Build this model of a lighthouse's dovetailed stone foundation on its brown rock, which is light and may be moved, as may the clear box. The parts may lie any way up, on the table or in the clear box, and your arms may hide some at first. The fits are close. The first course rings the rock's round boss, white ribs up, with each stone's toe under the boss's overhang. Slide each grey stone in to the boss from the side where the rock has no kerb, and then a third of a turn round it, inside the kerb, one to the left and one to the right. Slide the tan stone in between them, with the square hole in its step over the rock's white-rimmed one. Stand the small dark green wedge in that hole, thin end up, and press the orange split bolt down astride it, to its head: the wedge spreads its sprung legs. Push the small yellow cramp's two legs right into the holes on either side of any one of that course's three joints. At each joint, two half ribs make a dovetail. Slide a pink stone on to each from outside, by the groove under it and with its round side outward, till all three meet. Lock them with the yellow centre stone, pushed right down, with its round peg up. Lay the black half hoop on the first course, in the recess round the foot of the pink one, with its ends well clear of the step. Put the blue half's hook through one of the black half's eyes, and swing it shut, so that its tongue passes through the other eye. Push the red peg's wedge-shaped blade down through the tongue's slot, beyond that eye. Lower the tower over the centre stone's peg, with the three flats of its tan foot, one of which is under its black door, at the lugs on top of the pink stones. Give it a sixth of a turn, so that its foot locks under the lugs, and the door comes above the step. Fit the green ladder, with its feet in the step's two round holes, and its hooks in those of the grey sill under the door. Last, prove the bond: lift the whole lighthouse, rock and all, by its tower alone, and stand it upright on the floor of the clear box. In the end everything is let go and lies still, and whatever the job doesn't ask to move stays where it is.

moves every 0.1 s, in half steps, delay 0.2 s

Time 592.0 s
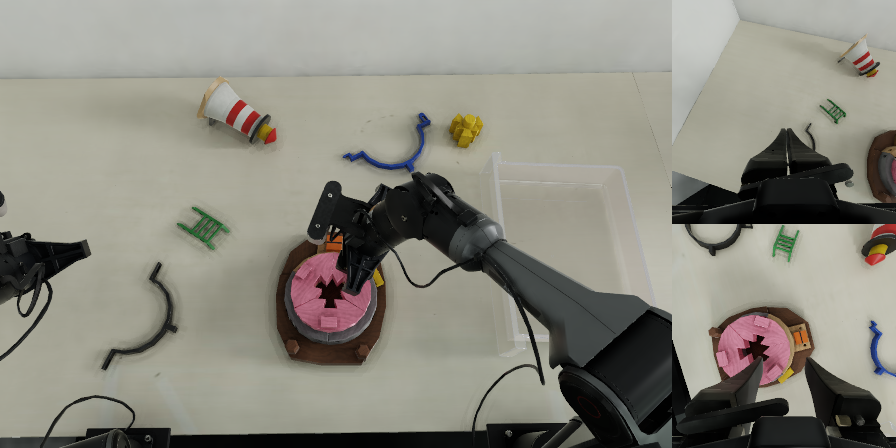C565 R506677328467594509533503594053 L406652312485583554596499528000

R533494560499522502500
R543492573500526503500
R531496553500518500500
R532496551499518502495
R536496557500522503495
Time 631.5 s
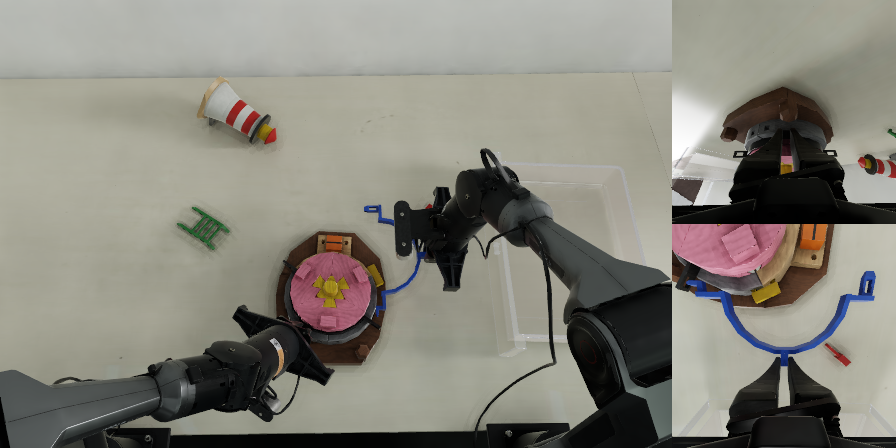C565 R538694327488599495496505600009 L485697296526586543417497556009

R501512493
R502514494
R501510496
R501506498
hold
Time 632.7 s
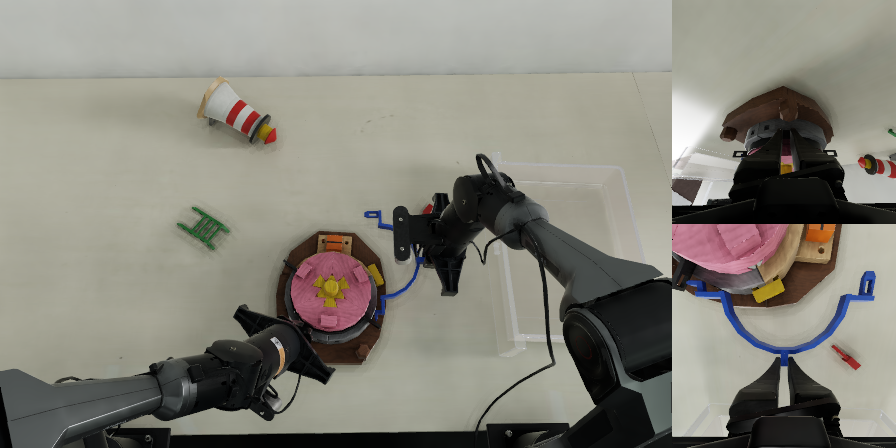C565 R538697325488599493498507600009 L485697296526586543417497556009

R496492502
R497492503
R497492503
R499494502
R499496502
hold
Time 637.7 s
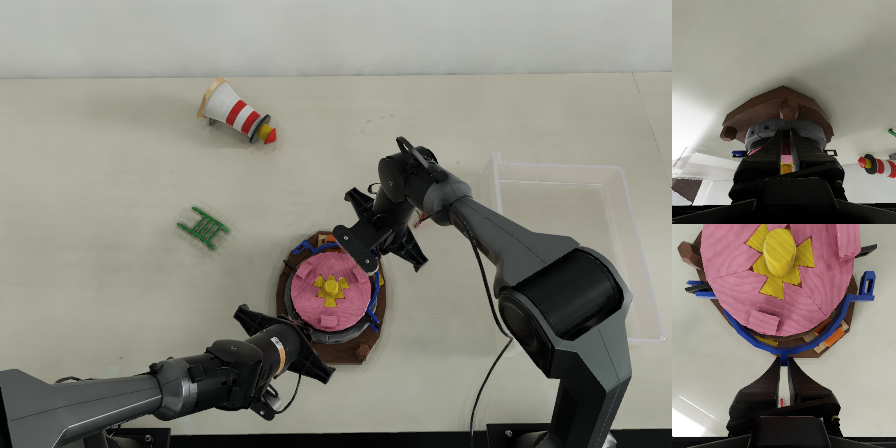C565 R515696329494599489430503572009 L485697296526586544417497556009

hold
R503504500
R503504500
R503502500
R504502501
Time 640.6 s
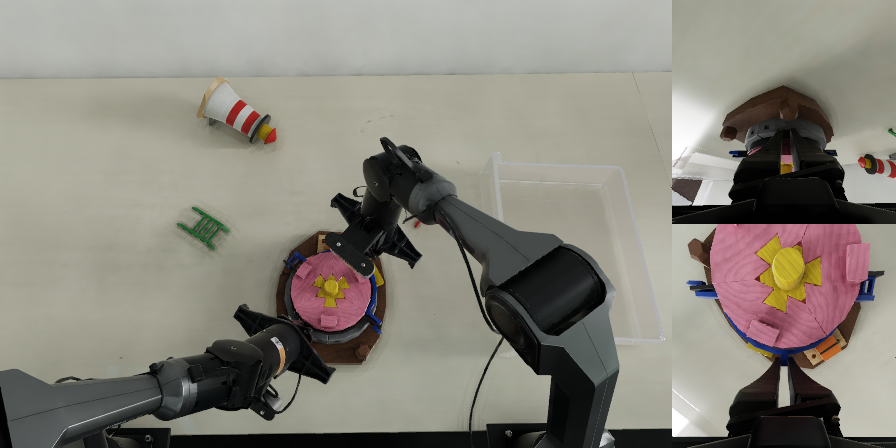C565 R512696328497599488422505562009 L485697296526586544417497556009

R488500498498488499493
R488500495500488500493
R488500495500488500493
R491502498500492500493
R494502498
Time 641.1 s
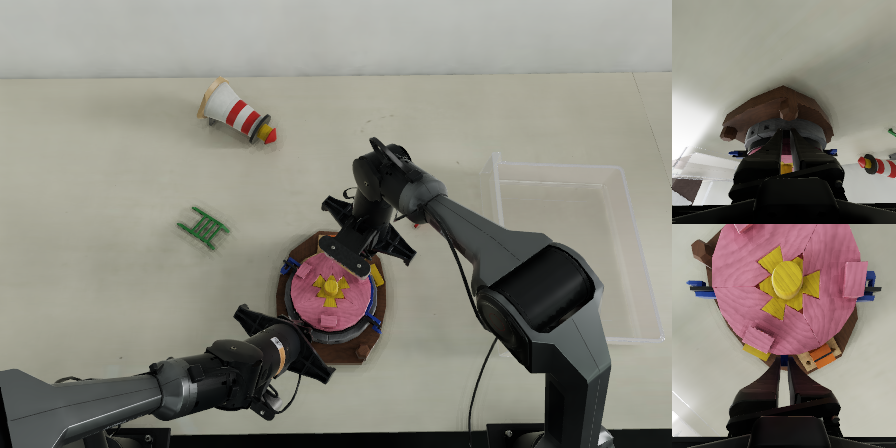C565 R509696328498599487417506556009 L485697296526586544417497556009

R497502497
R498502496
R498502496
R498502496
R498502496
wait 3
R498502499499500502514
R498502499499500502510
R498500499500500500506
hold
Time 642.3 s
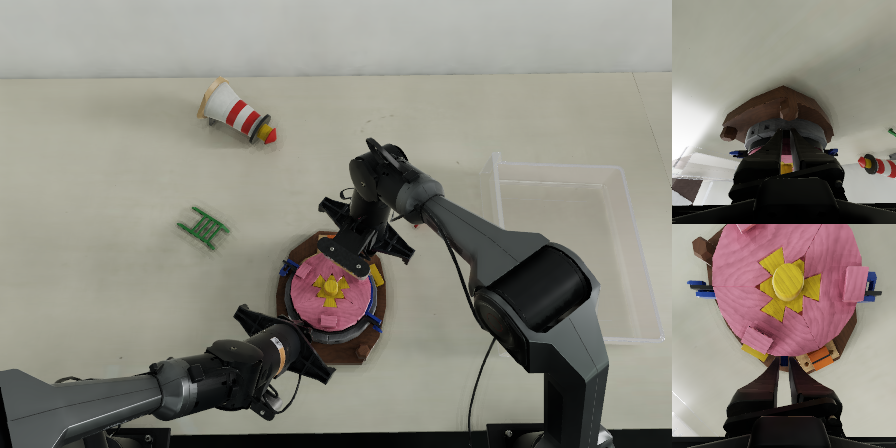C565 R508697327499599487415506553019 L485697296526586544417497556009

hold
R503498503
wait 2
R503482503503502503500
R505468507506504505500
R514460515512506502500
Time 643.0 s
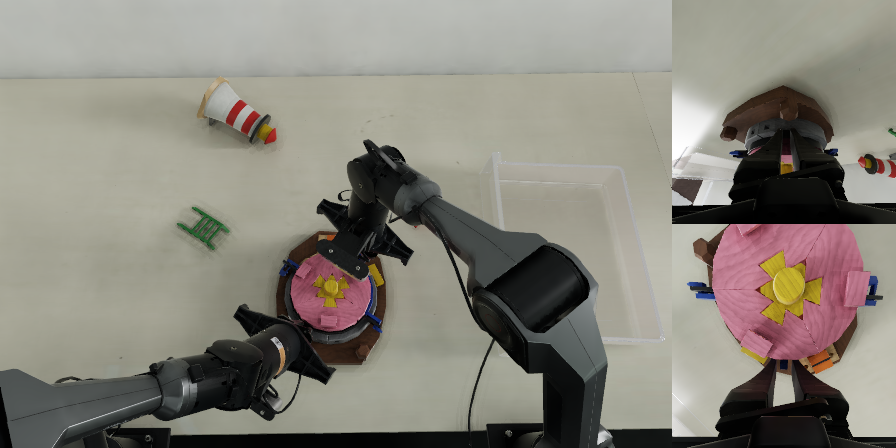C565 R508697327499599487415506553019 L485697296526586544417497556009

R522460521514506499500
R545476536519508490500
R569490548526510482500
R556498542521508484500
R558500549524508484508
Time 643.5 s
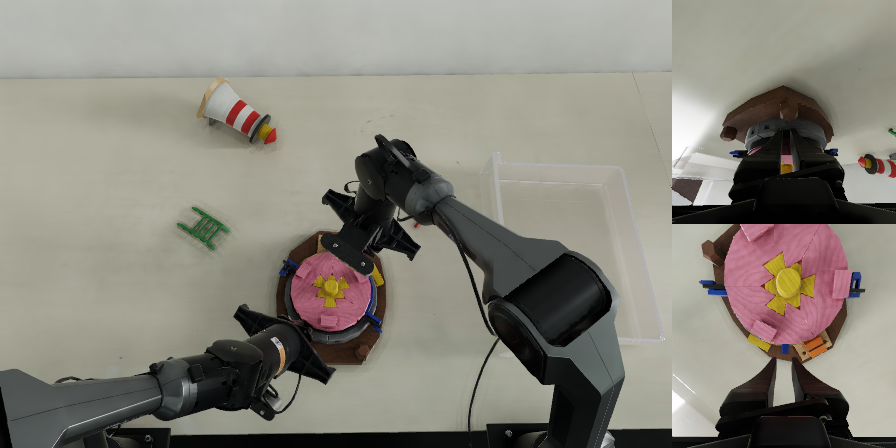C565 R513691330501600495418504557019 L485697296526586544417497556009

R562502553527508481508
R558500549526508482500
R558500549524506484500
R550500546523504485500
R547500543522504487500
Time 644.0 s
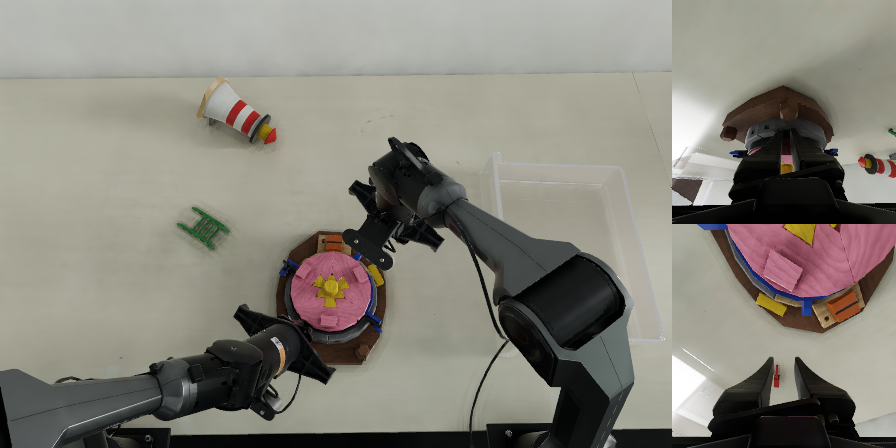C565 R524693337514599508421506562026 L485697296526586544417497556009

R540498539519502487500
R527494531514502493500
R522496527512500495500
R520502523511500496500
R520504523510500495500
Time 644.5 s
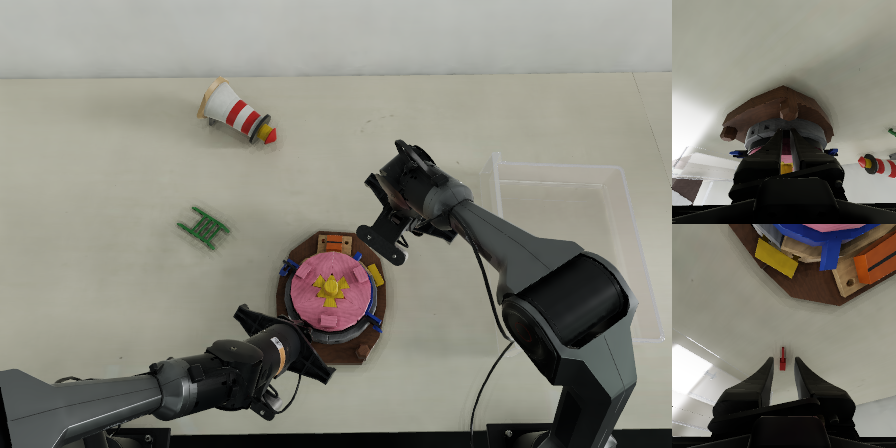C565 R531693342522596516423507564026 L485697296526586544417497556009

R519502524510500495500
R519504524510500495500
R519506521508500497500
R517508520508500497500
R514506517505500497500
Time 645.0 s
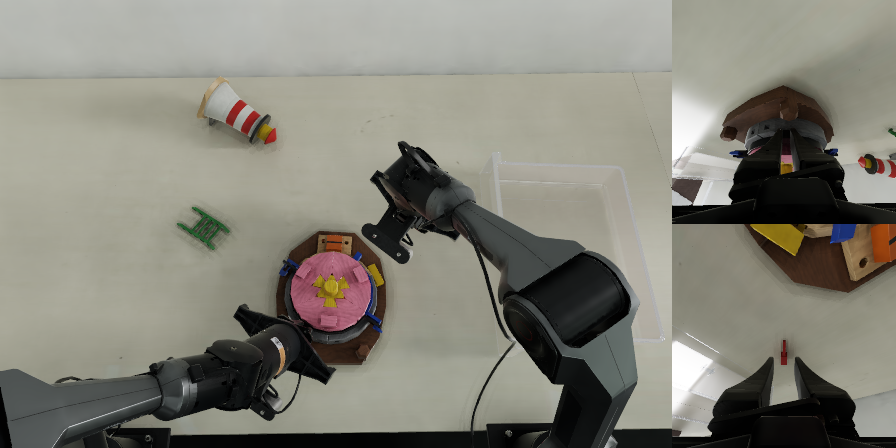C565 R534694344524595520424506564026 L485697296526586544417497556009

R510504513
R507502511
R507502511
R507500511
R507500511
R503500508
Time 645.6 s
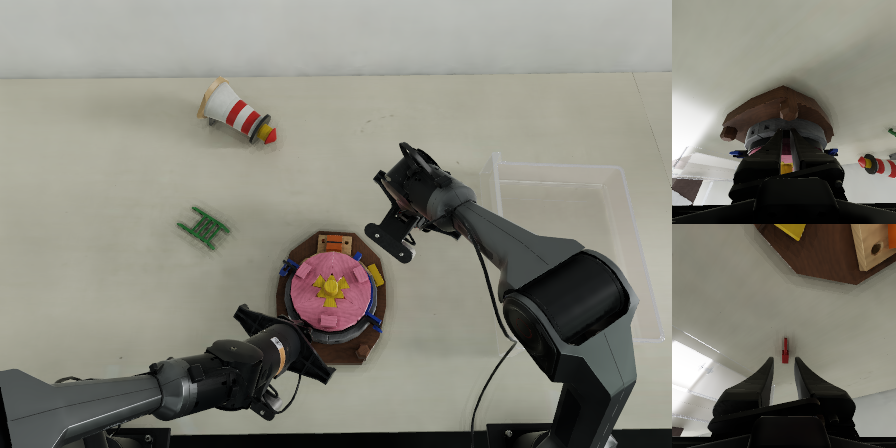C565 R535695346526594521424506565026 L485697296526586544417497556009

R502502507
hold
hold
hold
hold
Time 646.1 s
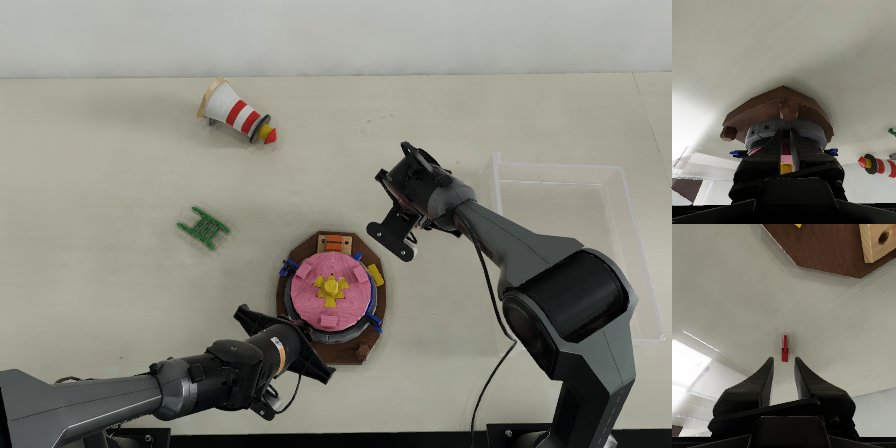C565 R536695346526594522424506564026 L485697296526586544417497556009

R499514502495500506500
R499530504487500512500
R498540506481498516500
R493538505483498517500
R492524503488498514500
R492518503495500509500
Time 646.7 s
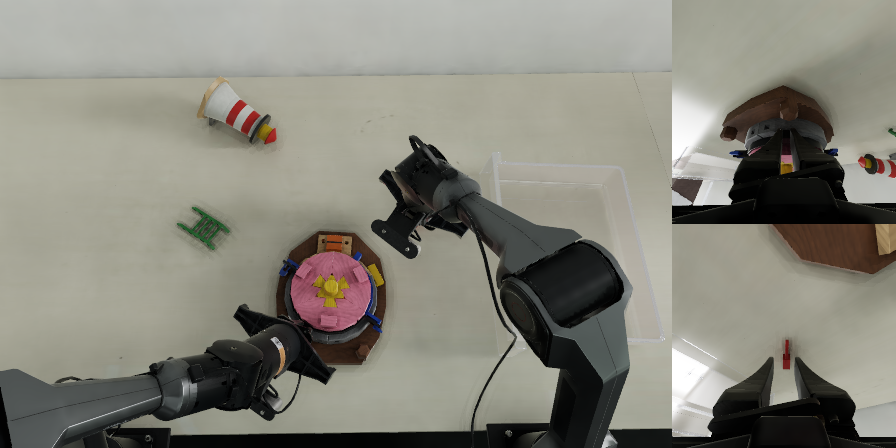C565 R537701347521597514424507564026 L485697296526586544417497556009

R493516505
R495516503
R496514502
R497514500
R498518499
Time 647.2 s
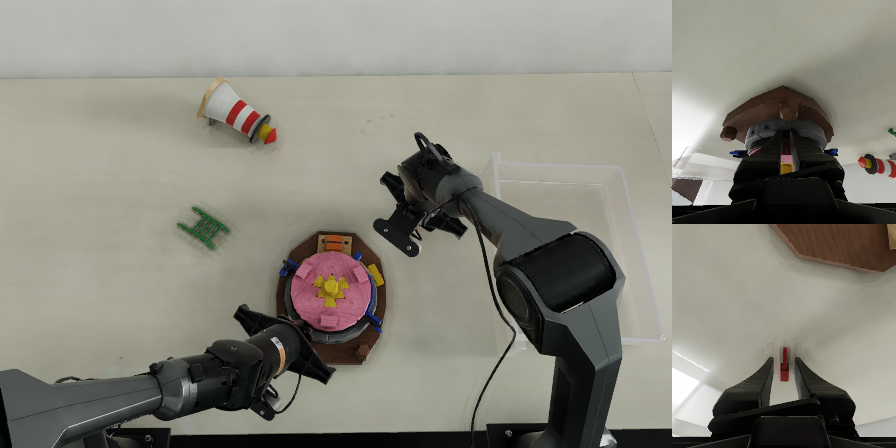C565 R537705348518598513423505564026 L485697296526586544417497556009

R500520497
R500514497
R500510494
R500504494
R500504494
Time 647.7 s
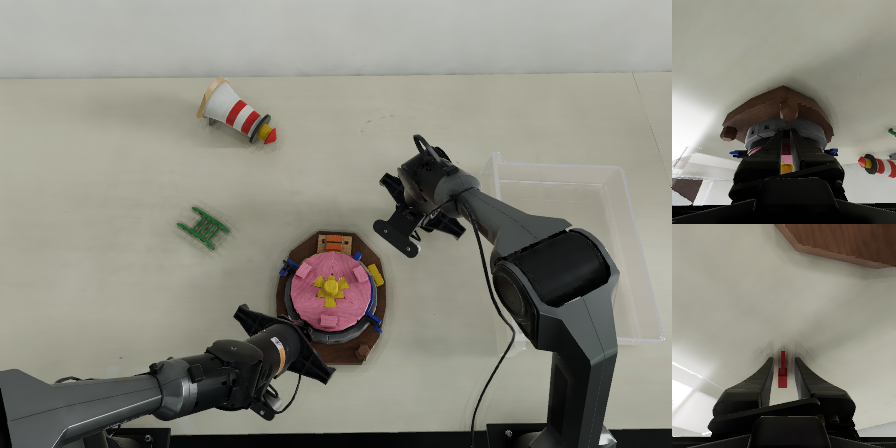C565 R537707349517598513423505564026 L485697296526586544417497556009

R498504496497500500475
R500502494497500500475
R498502496497500500489
R498502496
hold
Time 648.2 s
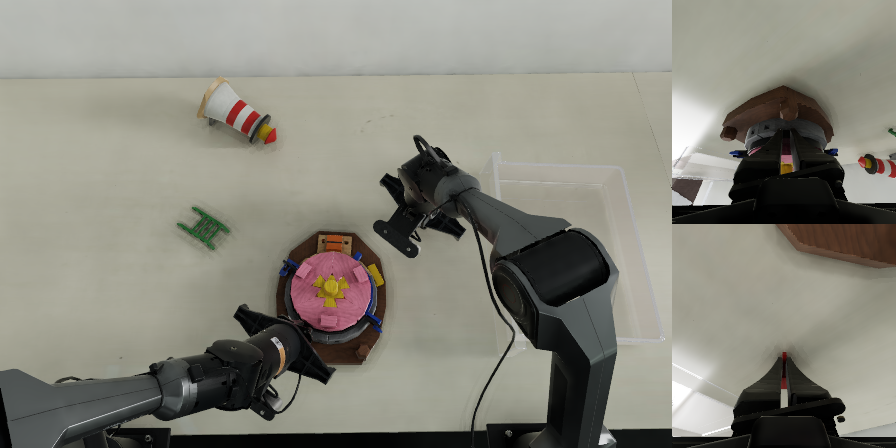C565 R537707349517598513423505564005 L485697296526586544417497556009

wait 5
R500480500 L500500500500500500509
R502460501502500501497 L500500500500500500509
R518438507511496496497 L500500500500500500505
R534420519521490494497
R538426520522490493497
R548426517524486487497 L497490495
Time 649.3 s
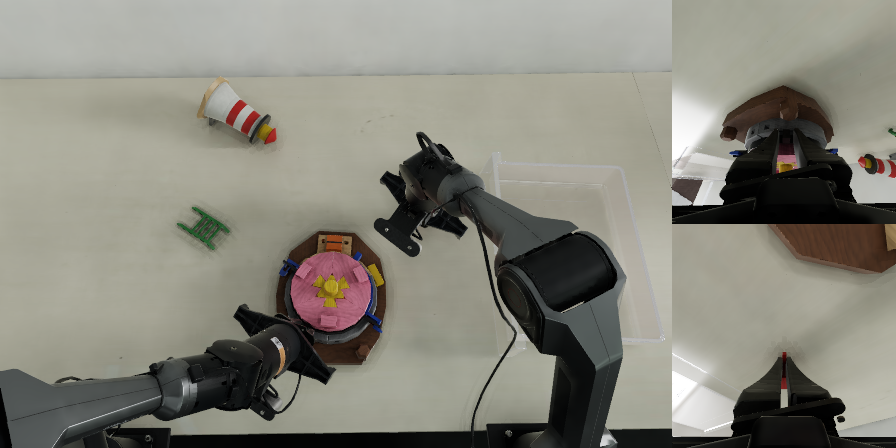C565 R537701349516597516422503563005 L485697296526586544417497556017

R552424516527484486497 L493480489
R548422517530482486497 L490474487
R548418517533480486497 L489472485497494497500
R548414512534476485497 L489472488495488496500
R538428508529480485497 L492478491495488496500
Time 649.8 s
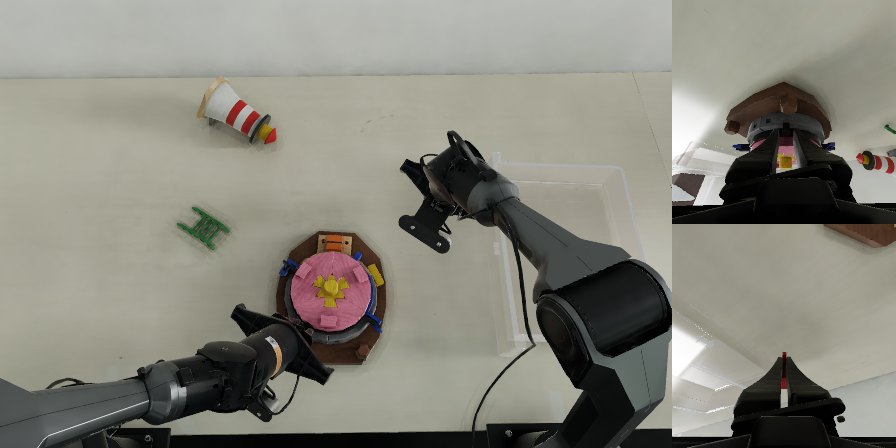C565 R547688350521592532417500555005 L485693295527586544417498555017

R533426504530476483497 L497478497491478492500
R533420499534472482497 L500474506486468488500
R528414492535466480497 L503470508482460484500
R520412488537464479497 L505470507479458482500
R510418482535462477497 L506472505476458482500
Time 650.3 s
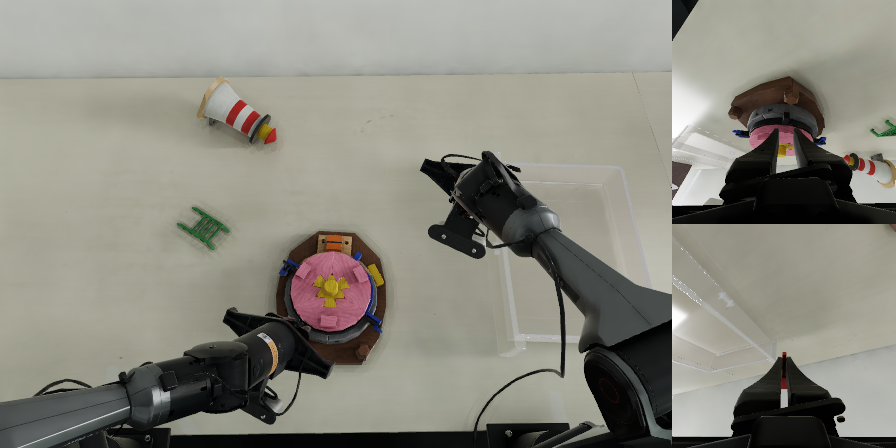C565 R554674349523582553409499540005 L485688295526586543409507541017

R501424477534460479497 L507474504476458482500
R491434471532458478497 L512474502474458481505
R483438467531458479497 L513474500473458479505
R476446464529456478497 L516472500471460478500
R473452461528456479497 L518472500471460478500
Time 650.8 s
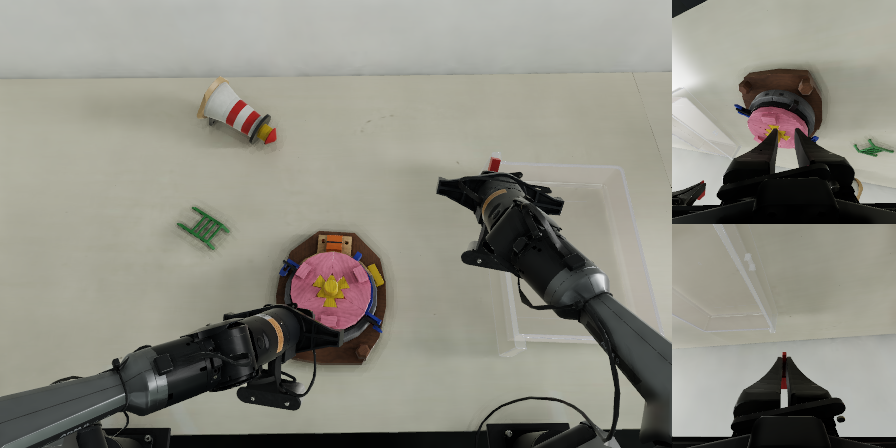C565 R555662342517566573402507517005 L487682296526589537403523512022

R465460457525454480497 L521470497470462477500
R461466453525454480497 L524470497470462477500
R456472450524452481497 L526468494468464476505
R453478447523452480497 L529466493467464477505
R450484444521452481497 L532464493465466476500
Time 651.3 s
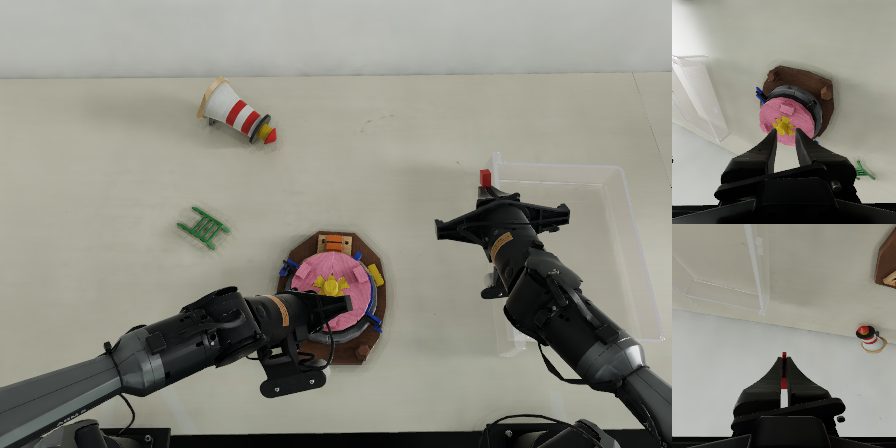C565 R549656331499552585403520487005 L493674296533590527410539480025

R447490442521452481497 L534464495464468474500
R447496439520452483497 L538464496464470474500
R447500436520452483497 L541462495462470473500
R447504433519452484497 L542458497462472473500
R447508433517452486497 L544456495461472472500
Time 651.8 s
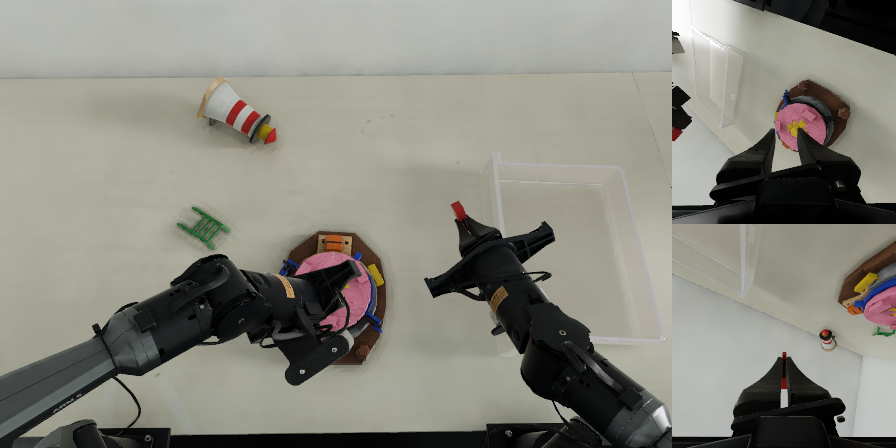C565 R541657320479544587414533462005 L500665295544588518424547456026

R448510432515452486497 L545454496462476470500
R451512434513454488497 L542458497465478473500
R463506450513466490497 L534472497473484479500
R470504458512470492497 L528484498478488486500
R474502462510474495497 L527492499481490489500
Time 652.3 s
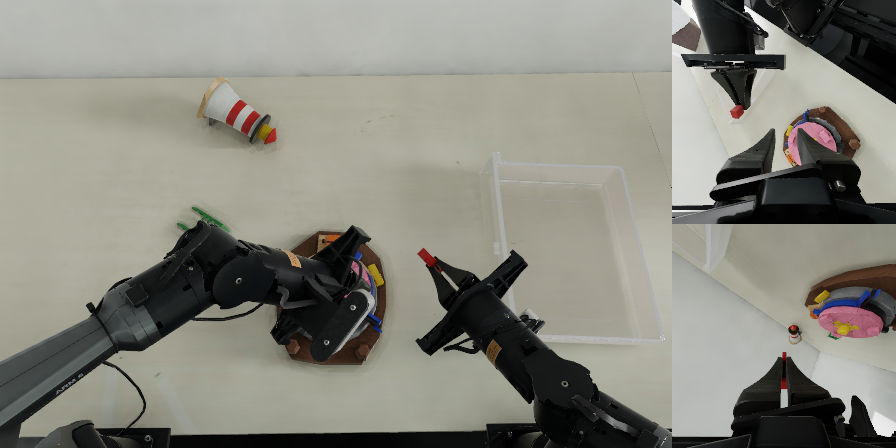C565 R531661307457541580432544441005 L509654295559580509442550435026

R479502466510478495497 L524494500482492490500
R481502470510480495497 L521496500484492491500
R486498480508484497497 L517498499487494494500
R492496485507488498497 L511502499490496497500
R492496485507488498497 L508506499493498499500
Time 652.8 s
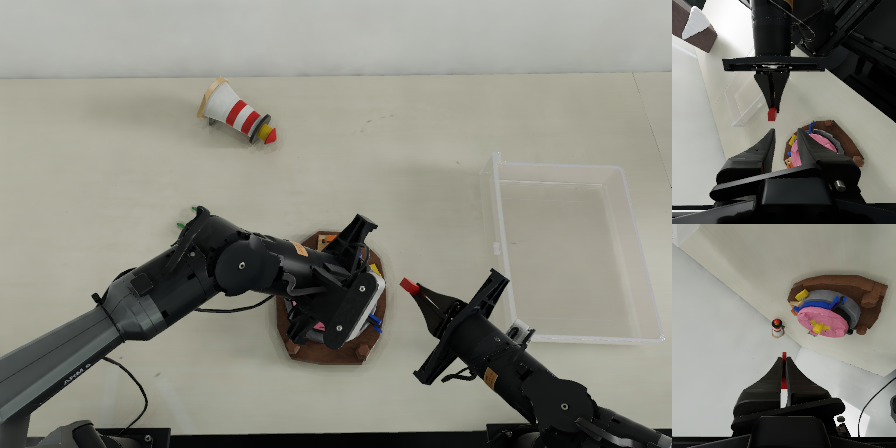C565 R527663300447540575443548433005 L512652295563577506448548429026

R489498482507488498497 L507508498493498499500
R489498482507488498497 L507508498493498499500
R489498482507488498497 L504506498493498499500
R495496490507492498497 L504506498
R498494496506496500497
